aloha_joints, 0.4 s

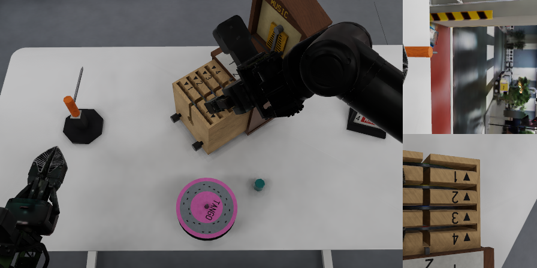R joints -76 -34 70 -88 -103 62 -36, 559 -43 176, 43 30 -85, 58 -82 0, 44. L joints 39 42 3 -126 33 -5 16, 432 300 170, 98 -10 -15, -10 -99 -1, 0. Camera 139 -4 858, 44 1 -90, 0 -100 -1
[0.677, 0.733, 0.054, -2.195, 0.580, -0.089, 0.279, 0.00, -1.327, -0.589, 1.229, -1.541, -1.802, 1.081, -0.623, 0.47]

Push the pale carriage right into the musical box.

[0.655, 0.754, 0.042, -2.200, 0.590, -0.054, 0.269, 0.00, -1.342, -0.601, 1.216, -1.556, -1.846, 1.101, -0.653, 0.51]
